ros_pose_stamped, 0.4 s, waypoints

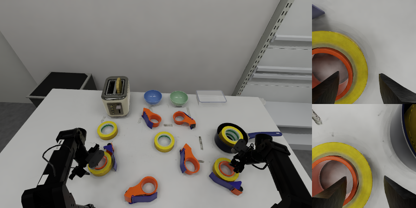R 275 -355 58, 26 26 -93, 69 -72 -1, 49. L 202 344 64, -8 -15 -99, -92 39 1, 50. Camera -65 38 802, 70 2 -72, 4 -100 2
right_pose: {position: {x: 0.2755, y: -0.3545, z: 0.0581}, orientation: {x: -0.911, y: -0.366, z: -0.174, w: 0.074}}
right_gripper: {position: 0.0488}
left_pose: {position: {x: 0.2015, y: 0.3436, z: 0.0645}, orientation: {x: 0.550, y: -0.831, z: 0.041, w: 0.075}}
left_gripper: {position: 0.0498}

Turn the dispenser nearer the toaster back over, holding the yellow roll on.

right_pose: {position: {x: 0.2753, y: -0.3543, z: 0.0582}, orientation: {x: -0.912, y: -0.365, z: -0.172, w: 0.072}}
right_gripper: {position: 0.0501}
left_pose: {position: {x: 0.2034, y: 0.3457, z: 0.0345}, orientation: {x: 0.550, y: -0.835, z: -0.003, w: 0.001}}
left_gripper: {position: 0.0499}
